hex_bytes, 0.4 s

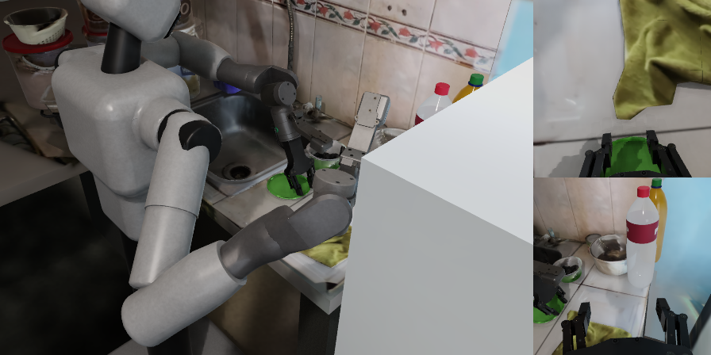R 195 483 741, 42 27 86, 89 2 -45, 72. L 103 758 1014, 29 91 -31, -74 1 -67, 39. Camera 949, 0 58 81, 100 0 0

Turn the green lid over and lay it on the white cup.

8008008008008008000007F57ED80C81F7FC7F9722
